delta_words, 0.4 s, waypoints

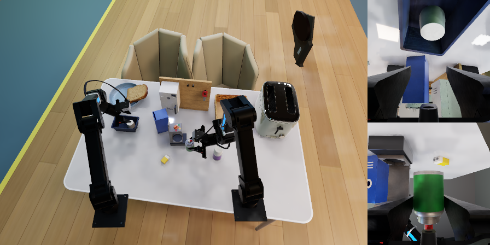R 7 987 492, -89 45 2, -1 3 -100, 47. L -332 999 672, 63 77 10, -14 -1 99, 54. Camera 1101, -2 84 53, 100 3 0

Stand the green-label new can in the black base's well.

R right 7 down 9 away 43 tipnear 1 ccw 1 tipleft 2 close 45 L right 0 tipaway 0 open 1
